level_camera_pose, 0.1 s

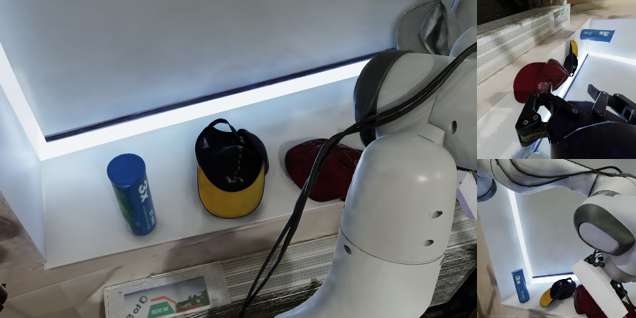R 333 810 664, -78 53 32, -56 -83 0, 86. Camera 970, 0 77 64, 100 -1 0
R583703416422553532444417500086

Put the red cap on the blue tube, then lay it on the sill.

R590711411415535540462407501086
